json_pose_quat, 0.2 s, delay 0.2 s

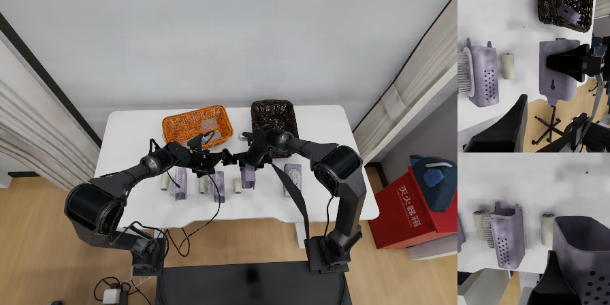R 285 -39 142, -3 19 -98, -1 -98 -19, 42. L 250 54 232, 21 -67 -71, 2 -72 69, 99. Camera -148 47 1014, 50 -2 -87, -1 -100 1
{"right": {"position": [0.285, -0.039, 0.142], "rotation": [0.093, -0.996, 0.005, 0.014], "gripper": 0.042}, "left": {"position": [0.250, 0.054, 0.232], "rotation": [0.369, 0.924, 0.048, 0.092], "gripper": 0.099}}

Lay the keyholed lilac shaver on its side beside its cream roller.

{"right": {"position": [0.279, -0.050, 0.129], "rotation": [0.016, -1.000, -0.009, 0.009], "gripper": 0.000}, "left": {"position": [0.249, 0.055, 0.232], "rotation": [0.367, 0.924, 0.046, 0.091], "gripper": 0.100}}
